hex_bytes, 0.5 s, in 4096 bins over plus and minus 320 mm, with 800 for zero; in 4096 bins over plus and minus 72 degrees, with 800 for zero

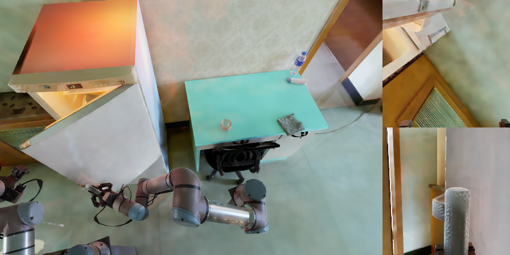R -533 1145 278, -90 16 41, 42 -1 91, 24. L -748 907 256, -23 89 40, -49 25 -84, 87. Camera 1331, 0 86 50, 100 0 0

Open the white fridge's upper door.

7E57CC74A82D7E77FCFF37FD8038017FA7FD780011
